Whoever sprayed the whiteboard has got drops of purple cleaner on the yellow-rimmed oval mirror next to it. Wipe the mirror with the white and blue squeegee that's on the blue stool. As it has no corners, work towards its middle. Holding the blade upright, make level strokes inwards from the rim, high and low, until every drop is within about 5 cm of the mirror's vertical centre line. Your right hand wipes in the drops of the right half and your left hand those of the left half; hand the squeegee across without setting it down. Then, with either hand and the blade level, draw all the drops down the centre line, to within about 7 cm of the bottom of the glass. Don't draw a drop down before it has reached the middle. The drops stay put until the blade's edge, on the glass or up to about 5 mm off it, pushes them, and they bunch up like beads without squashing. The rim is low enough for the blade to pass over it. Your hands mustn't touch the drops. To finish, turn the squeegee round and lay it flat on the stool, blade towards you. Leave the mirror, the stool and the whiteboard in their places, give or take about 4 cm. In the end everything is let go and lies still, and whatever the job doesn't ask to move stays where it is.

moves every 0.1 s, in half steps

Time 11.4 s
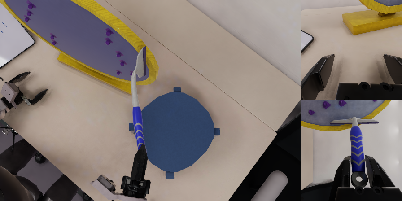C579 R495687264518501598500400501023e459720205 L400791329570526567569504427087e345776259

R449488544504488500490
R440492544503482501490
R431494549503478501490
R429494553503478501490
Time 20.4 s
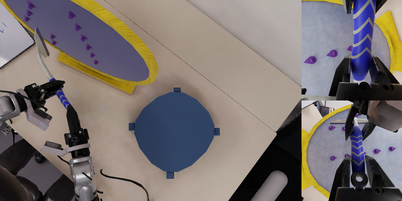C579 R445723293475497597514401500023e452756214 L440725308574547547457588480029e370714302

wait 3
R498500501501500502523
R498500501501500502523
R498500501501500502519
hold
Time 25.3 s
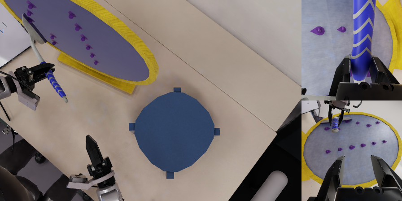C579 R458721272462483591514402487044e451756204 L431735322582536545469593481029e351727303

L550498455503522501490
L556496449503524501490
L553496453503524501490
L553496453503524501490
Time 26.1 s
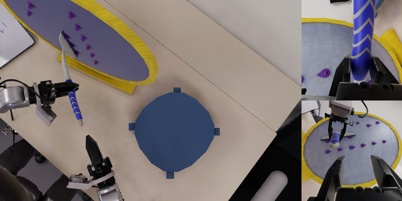C579 R458721272462483591514402487044e451756204 L449735307590536523465593489029e365729305

L525494472504512500490
L487486470504504500490
L455478462
L440472461502500499490
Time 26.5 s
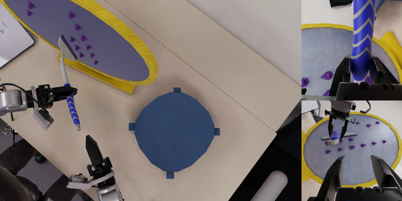C579 R458721272462483591514402487044e451756204 L446734304591536522465593492029e364728305

L439446487499492498490
L442422511499484498490
L440400535501478497490
L442400539499478498490
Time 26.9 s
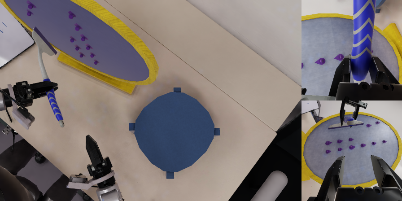C579 R458721272462483591514402487044e451756204 L435720307588535531467594489029e357722304

L444402547498478501490
L446402550498478501490
L450404553498478501490
L450406557497476502490
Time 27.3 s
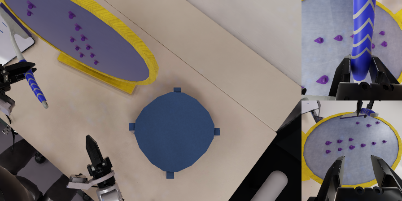C579 R458721272462483591514402487044e451756204 L426702316583535543469594484029e354714302

L451408563498474501490
L452412569498474504490
L472450547498484504490
L491484524499492505490
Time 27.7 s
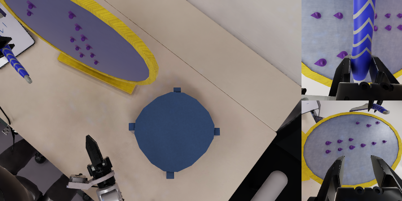C579 R458721272462483591514402487044e451756204 L418688325578534553473594480029e355708300

L503508505500498507490
L504506500
L505504497
L505504497
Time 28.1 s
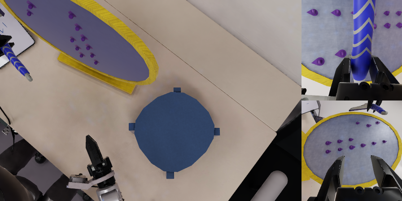C579 R458721272462483591514402487044e451756204 L418688326576535554472594479029e356708300

L505502497
hold
hold
hold
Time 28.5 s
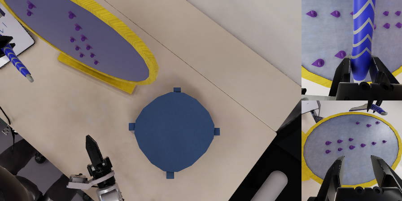C579 R458721272462483591514402487044e451756204 L419689326576536554471593479029e356708300

hold
L515500510
L533500520
L545498513499502498490
L545498502499504498490
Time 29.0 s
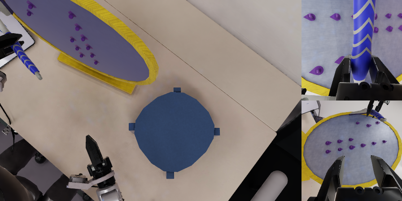C579 R458721272462483591514402487044e451756204 L425689327577537552470593479029e361707300

L550496475501512497490
L556496458502520499490
L547496457502520499490
L546494455501522497490
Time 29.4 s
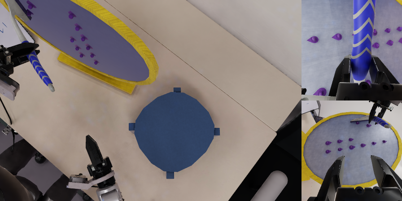C579 R458721272462483591514402487044e451756204 L434690321581537544467593483029e367706299

L550492450500526496490
L547492454499524498490e523490491
L548492451499524498490e524488490
L552496454499524498490
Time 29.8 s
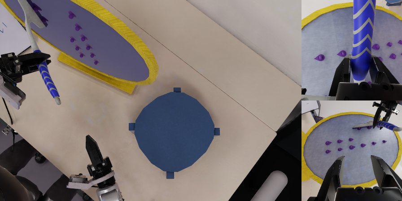C579 R458721272462483591514402487044e451756204 L443689313587537533466593487029e372705298

L557502451499528498490
L548498456499526498490
L531492470499516498490
L522490474501512497490
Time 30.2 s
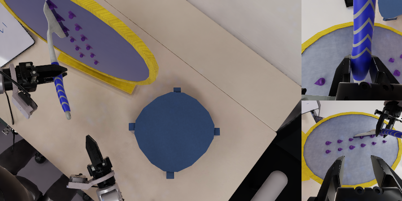C579 R458721272462483591514402487044e451756204 L451690306590538521463593491029e377705297

L485482470499508491490
L453476463496508486490
L442474460496508486490
L457460474493514476490
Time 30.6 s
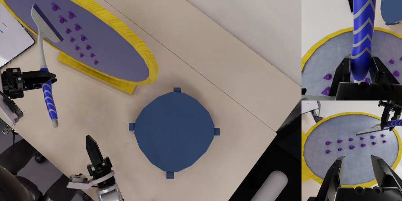C579 R458721272462483591514402487044e451756204 L445686301593531517470595493029e372705298

L472446488491520468490
L476432502488520459490
L477426504487520457490
L476428507484520456490
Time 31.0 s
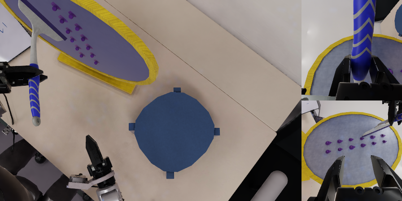C579 R458721272462483591514402487044e451756204 L442676301599511506490599488029e370708300

L477430504484520456490
L479434503484518456490
L479436500482516457490
L481440499481514456490
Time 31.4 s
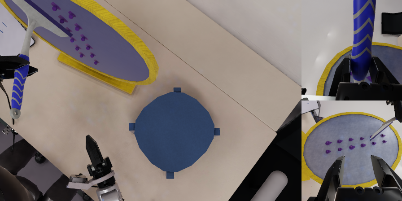C579 R458721272462483591514402487044e451756204 L439665302599486497513597478029e371710301

L481444499479514457490
L484448500479512457490
L485448497478512458490
L485452497478510458490
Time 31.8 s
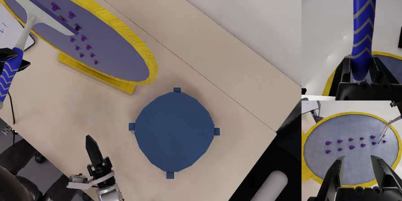C579 R458721272462483591514402487044e451756204 L437656304592461495535587464029e373714302

L485454497478508458490
L486460499478504458490
L487464498476502459490
L489468497476500459490
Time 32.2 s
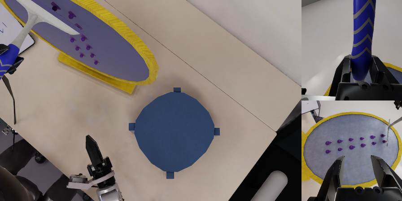C579 R458721272462483591514402487044e451756204 L436649304580440501553570452029e377717302

L489470497477498460490
L490474499479496459490
L490476499479494459490e545518485
L493480500479492459490e549518481
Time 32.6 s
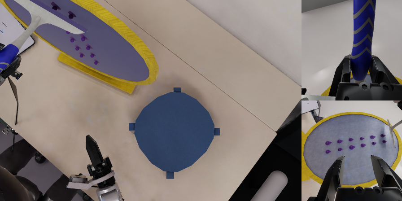C579 R458721272462483591514402487044e451756204 L436645303563423512568548444029e384720300

L489480502479488459490
L488486503487490473490
L491494501495494487490
L491496501
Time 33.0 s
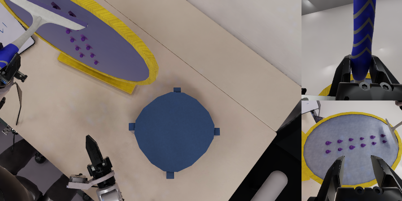C579 R458721272462483591514402487044e451756204 L435643304551417522577533445029e389721297

L495498496
L497498495
L497498495
L497498495
L499498494
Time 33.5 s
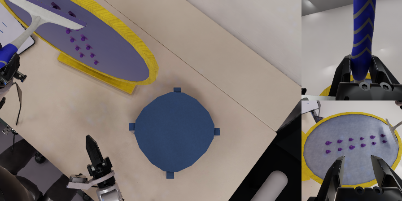C579 R458721272462483591514402487044e451756204 L434643304550416521577532445029e389721297

hold
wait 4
L505508513
L512518528
L515532533
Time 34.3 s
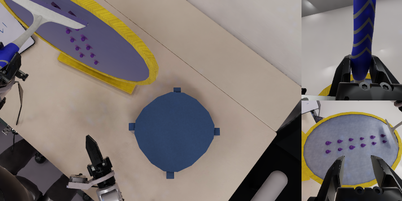C579 R458721272462483591514402487044e451756204 L435645306550416521577532445029e389723297

L514542531
L507556517494500501490
L503566510492500502490
L501576502489500504490
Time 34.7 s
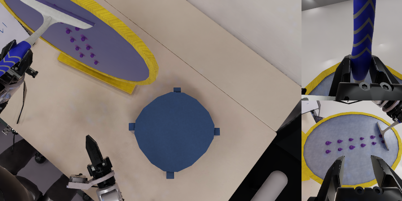C579 R458721272462483591514402487044e451756204 L437656310551418524577531444029e387731299

L503578501490500506490
L502562499491500505490
L502562499490500503490
L501568502489500504490
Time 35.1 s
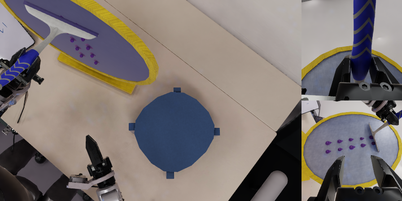C579 R458721272462483591514402487044e451756204 L437668311554421530576530442029e385740299

L502566503489500504490
L502566503491500505490
L502572503490500503490
L502566503490500503490
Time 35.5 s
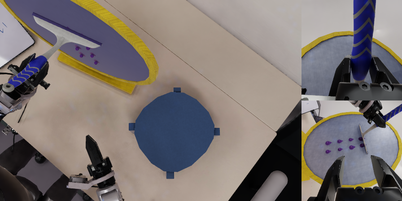C579 R458721272462483591514402487044e451756204 L438681312557426535575529440029e381749297

L501566502490500503490
L501570502490502503490
L504566502490502503490
L504564507487500505490
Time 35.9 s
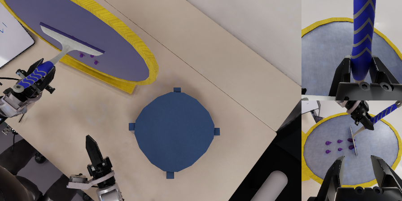C579 R458721272462483591514402487044e451756204 L438693313559430540574527438029e378756294

L506570510482500508490
L505560509482500508490
L507562512480500509490
L509568516478502510490
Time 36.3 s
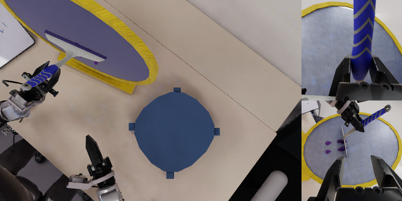C579 R458721272462483591514402487044e451756204 L439704315562437547573524436029e376761291

L509564516480502509490
L509566516480502509490e493530472
L510572517479500508490e492530470
L507564517482500508490
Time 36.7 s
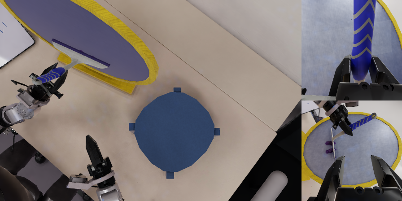C579 R458721272462483591514402487044e451756204 L441716318566447554571519433029e374766287

L507564517484500509490
L510572517480500509490
L508560514482500508490
L508556514483500507490
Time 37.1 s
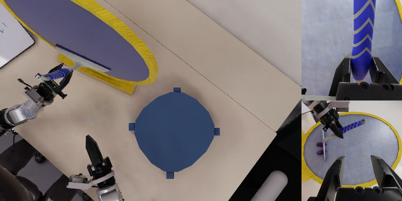C579 R458721272462483591514402487044e451756204 L442726321567456559571517431029e372768285

L507556512483502507490
L510564513482502508490
L509556511485502506490
R508500498507506505500 L506540506490502503490
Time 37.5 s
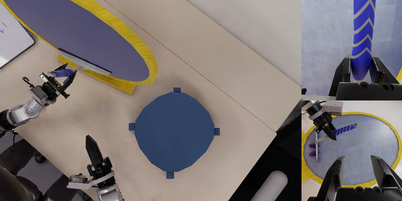C579 R458721272463482591515402487044e451756205 L443734324569463562570514430029e371770283

R517498497517512509500 L503532501
R520496495522516510500 L502504471493506500490
R519496496521516509500 L500480444489512497490
R514496496515512505500 L500470437488514495490
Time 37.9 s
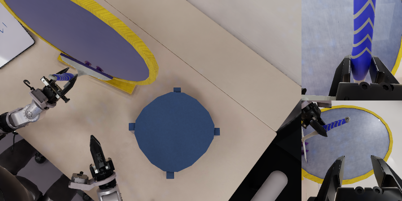C579 R461721271472470591520405474044e447761206 L443735319571465561568511427029e372770282

R516496495517514506500 L519464445483522491490
R519496496521516509500 L540468454477528488490
R520498495523518512500 L553462453472534484490
R520498495522518510500 L554460454472536484490
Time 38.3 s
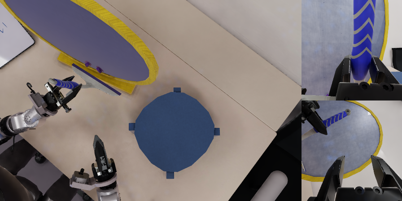C579 R465720270483456588522411460044e444765208 L450728311577467554556496417029e378769280

R522498494522518510500 L556462453471536487490
R522498494522518510500 L556460453471536489490
R512498497515512505500 L538476466480524493490
R511498498515512505500 L535476465480524493490
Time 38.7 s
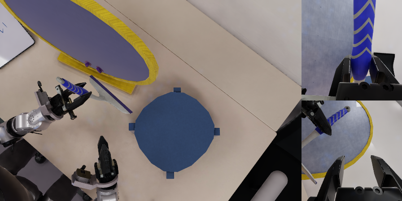C579 R469719269494445583523418448044e439769211 L458721305584469545541480411029e387765279

R512498500517512506500 L541468460479528491490
R509498499515510505500 L537466460483526491490
R509498499514510504500 L535468461483524494490
R512498500516510507500 L538462457480526493490
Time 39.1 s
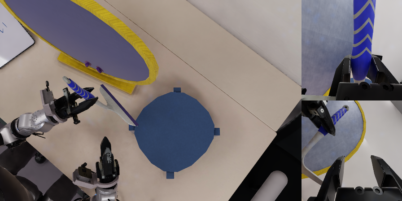C579 R471719267503437578522425438044e437770214 L465715299588469537527469409029e393761278

R508498502514510508500 L537462456480526493490
R508498502513510506500 L536462458481524495490
R508496502515510505500 L537462456481524495490
R508496502515510505500 L537456448481526495490
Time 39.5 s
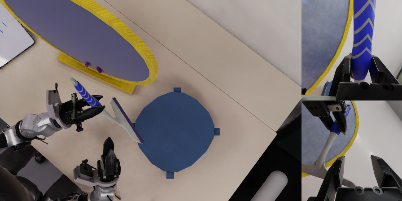C579 R474718266512430571521432430044e434772218 L471707292591468528513457410029e399755275

R506500503512508505500 L530464457484522496490
R503500505509506504500 L523470464486516496490
R501498506506502503500 L519474468489514497490
R498498508505502501500 L514476473492512498490
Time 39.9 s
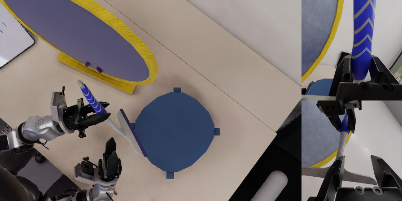C579 R476718266517427566520437425044e432772220 L475701287592469523504450413029e403749273

R497498506 L510480478493510500490
R497500506504500502500 L509484479495508499490
R495498507 L508488477495508499490
R496498509503500501500 L508488477496508498490
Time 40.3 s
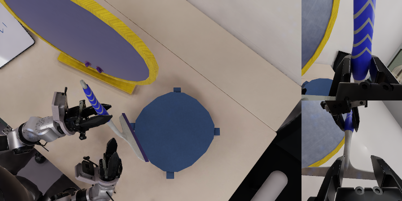C579 R477718265519426564519439423044e432773221 L476699285593469521502447415029e404747272

R494498510504500500500 L508484477496508498490
R493498508 L507484480498508497490
R493500508 L504490484499506498490
R492498509 L502494487
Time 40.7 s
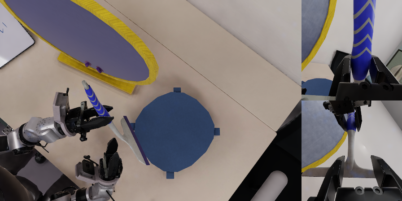C579 R477718265520425563519440422044e431773221 L477697284593469520500446416029e405745272

R493498508 L501494486
R494500506 L501494486
R498500504 L501496486
L499494487
